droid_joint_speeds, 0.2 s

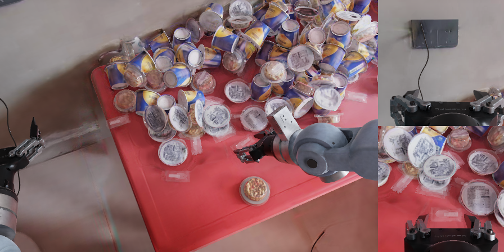R joints -118 -19 53 122 103 -14 26, 433 -274 15, 50 17 -85, 32 -95 0, 70. L joints 57 -43 -19 -131 -57 33 -35, 549 224 243, 96 -11 -24, -12 -99 -3, 104. Camera 102 -2 887, 44 -15 -89, -33 -94 0

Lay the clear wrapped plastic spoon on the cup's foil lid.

[-0.07, -0.05, 0.03, -0.02, 0.02, 0.05, 0.01, 0.34, 0.00, 0.00, 0.00, 0.00, 0.00, 0.00, 0.00, 0.00]
